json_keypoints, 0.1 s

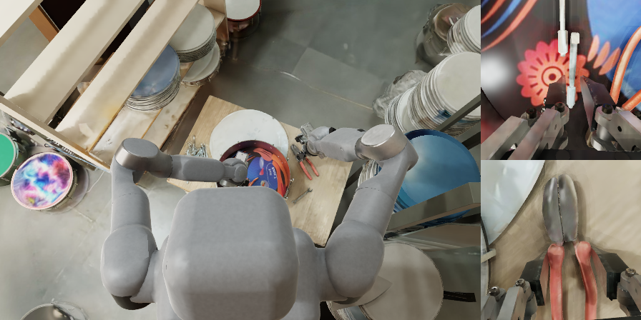R 488 -273 17, 13 8 -99, 49 -87 -1, 45. L 369 6 27, 13 -5 -99, -36 -93 0, 16. Camera -1 -15 1415, 33 1 -95, -2 -100 -2
{"right": {"points": [472.6, -283.2, 136.0, 472.0, -244.9, 17.6, 504.2, -301.7, 17.1]}, "left": {"points": [354.2, 12.2, 146.3, 362.7, -10.8, 27.4, 375.9, 22.8, 27.4]}}

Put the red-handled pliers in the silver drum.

{"right": {"points": [470.9, -282.8, 153.9, 481.5, -264.2, 35.4, 491.3, -281.6, 35.2]}, "left": {"points": [354.4, 14.4, 168.3, 363.1, -10.0, 49.6, 376.4, 24.7, 49.3]}}
